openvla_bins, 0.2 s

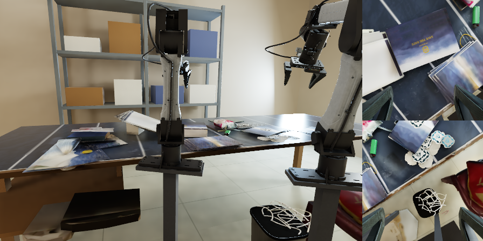R 457 -146 792, -1 78 63, 96 19 -21, 87. L -11 -164 936, 12 84 53, 95 6 -31, 72. Camera 275, 1 -98 -19

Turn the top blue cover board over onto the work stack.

108 137 135 132 132 142 218 131 139 145 123 139 131 168
